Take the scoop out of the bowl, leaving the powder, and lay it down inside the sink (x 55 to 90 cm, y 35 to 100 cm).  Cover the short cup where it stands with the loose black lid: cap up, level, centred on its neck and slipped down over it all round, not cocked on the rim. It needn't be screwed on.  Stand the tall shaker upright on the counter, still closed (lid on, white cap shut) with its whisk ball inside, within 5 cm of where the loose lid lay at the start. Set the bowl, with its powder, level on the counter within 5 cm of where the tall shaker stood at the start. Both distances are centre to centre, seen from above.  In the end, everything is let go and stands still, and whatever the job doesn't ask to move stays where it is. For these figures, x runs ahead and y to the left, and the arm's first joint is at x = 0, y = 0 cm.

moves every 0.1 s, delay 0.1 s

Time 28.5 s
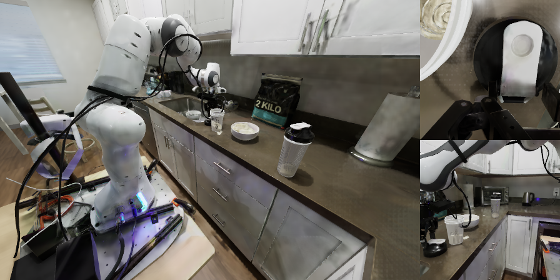C531 R501600501500600500416500554047e452487403

R499497497500500500460
R498497498500500500460
R498497499500500500460
R498497500
R499498500
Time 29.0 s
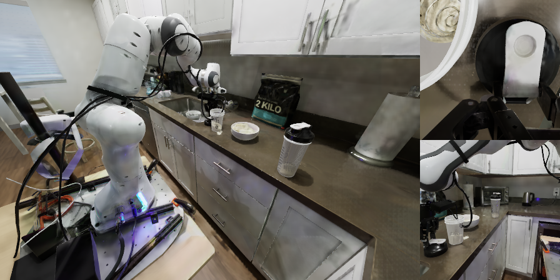C531 R501600500500600500416500554042e452487402

hold
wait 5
R497487507
R495473513
R494452516
R495437516
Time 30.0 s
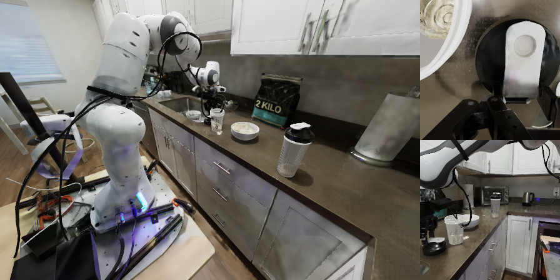C531 R500596502500600501415499553042e451486401

R497444511499509500490
R499457507499516500490
R500473503499522501490
R501483501498525501490
R503486499498527502490
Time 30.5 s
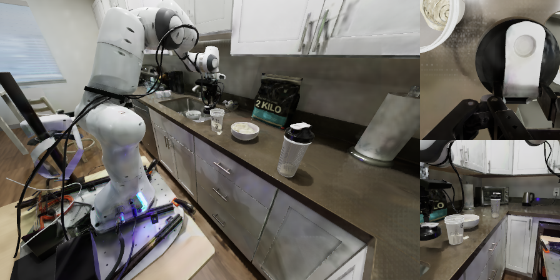C531 R500579505501600502423500564042e449482399

R503484499498527502490
R502482499499528502490
R501480499500528502490
R501480499500528502490
R500480498500527502490
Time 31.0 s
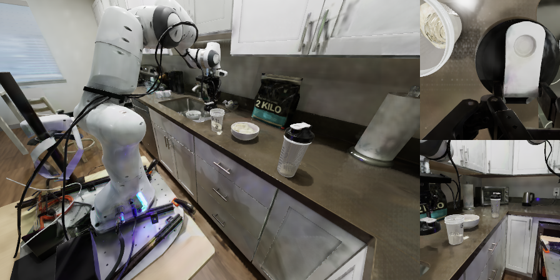C531 R503574503502600501449500586042e448482398

R500480498499527503490
R500480499499527503490
R501480499500528503490
R501480500500528502490
R500480500500528503490
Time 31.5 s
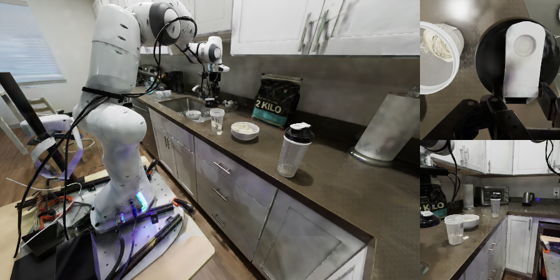C531 R505567501502600501480500598042e447480397

R499480500500527503490
R498485501500519503490
R496491502500512503490
R494495503499506503490
R494498504499504503490
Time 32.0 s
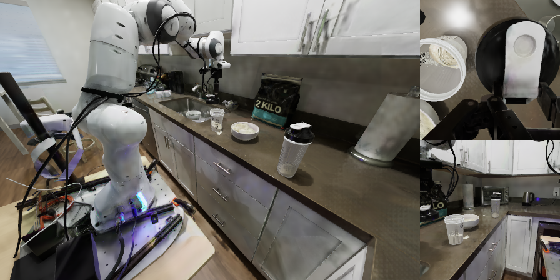C531 R507562500502600501504499600042e446479396

R494498505499502502490
R494498505500502502490
R496499505
R498500505
R500501503
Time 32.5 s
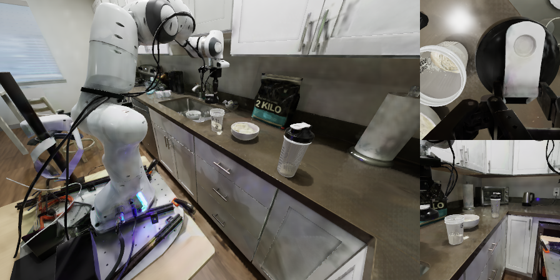C531 R505561500501600500506500600042e445479396

R502502503
R502503502
R501502501
R501501501
hold
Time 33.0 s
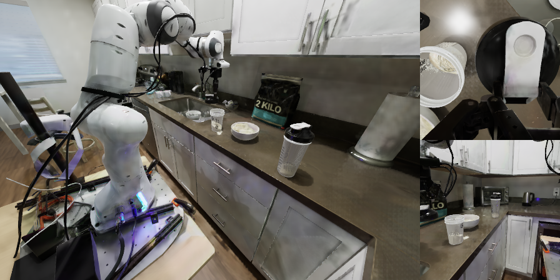C531 R505562501500600500507500600042e446480397

hold
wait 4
R503500484
R507500470
R509500463
R510500453
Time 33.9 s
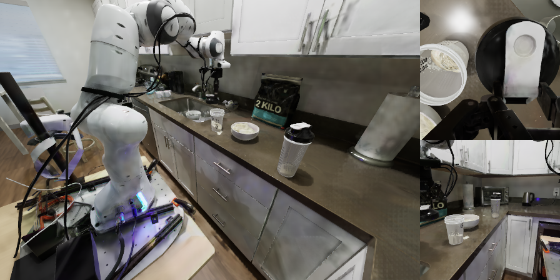C531 R507562499500600499508501600042e446480396

R509499449
R504499459502497500490
R502499460502497500490
R502501461502497499490
R502502462503497499490
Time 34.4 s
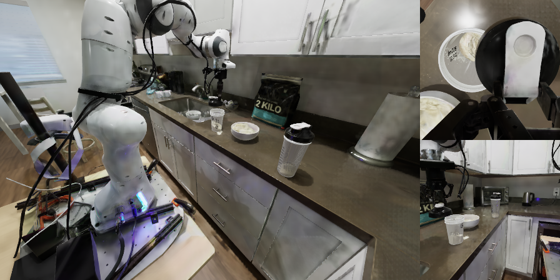C531 R512562485499600498509502600042e445475389

R503503462503497499490
R502504466502497499490
R501504470502498499490
R499505478502498499490
R498505483503497499490
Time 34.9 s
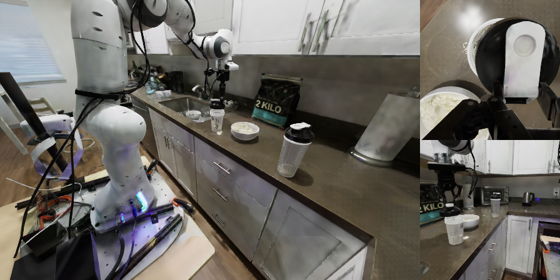C531 R514563475499600498509502600042e443471383

R497506489503497499490
R497507491503497499490
R497507493502497499490
R497508494502497499490
R497507495503497499490
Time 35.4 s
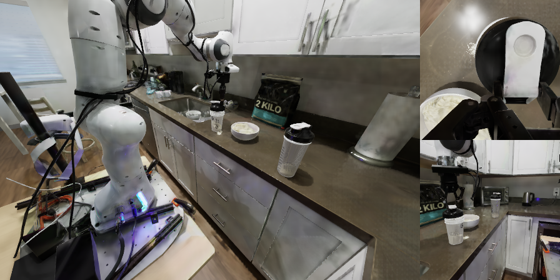C531 R514565472499600498509502600042e443470382

R498508496503497499490
R498510496503498499490
R498512496503498499490
R498513496502498499490
R498512497502498499490
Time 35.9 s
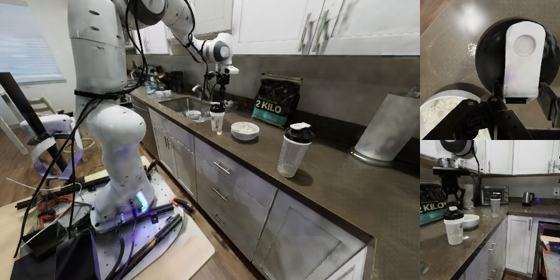C531 R514567472499600498509502600042e443470382

R499509497502498499490
R499507498502498499490
R499505498502498499490
R499504498502498499490
R499504498502498499490
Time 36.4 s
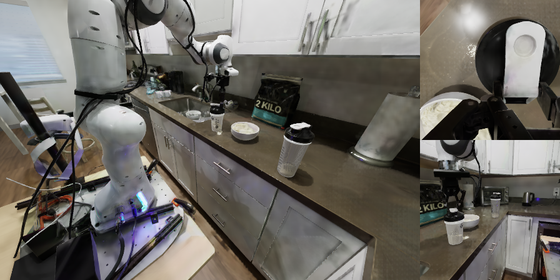C531 R514569472499600498509502600042e443470382

R499503498502498499490
R498501497
R498501497
R498501497
R498501497
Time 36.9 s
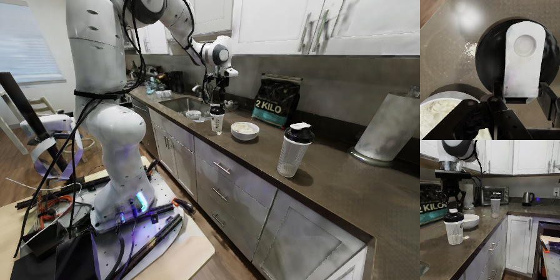C531 R514570472500600501507499600042e442470381

R498501498
R498501499
hold
hold
hold
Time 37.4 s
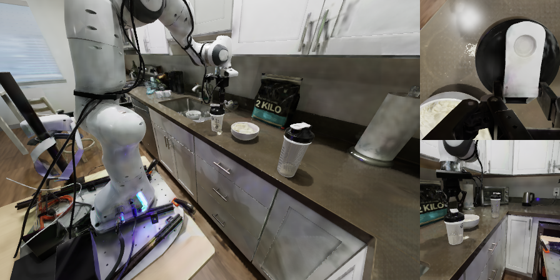C531 R514570471500600501507499600042e442470380

R499501500499500500514
R499501500499500500514
R499501500499500500514
R501500500499500500509
R503497501
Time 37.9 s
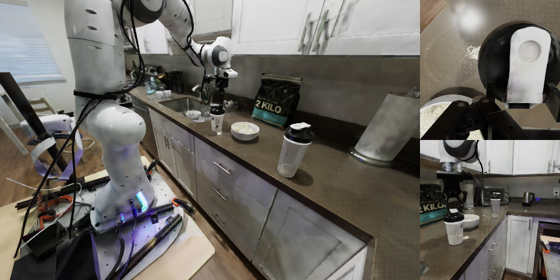C531 R513571471500600500507500600056e442470380

R504495502
R504495502
R504496502
R504496501
R503498500
